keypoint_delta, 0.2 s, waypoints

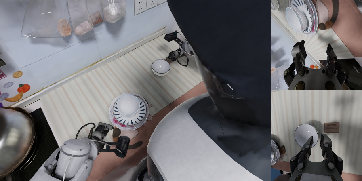R 203 719 692, -45 81 38, 80 17 58, 24. L -130 668 204, 17 82 55, -23 57 -78, 69. Camera 815, 0 84 54, 100 0 0

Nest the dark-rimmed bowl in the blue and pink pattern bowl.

R502502503496499500504501504 L500499501499504494500500502
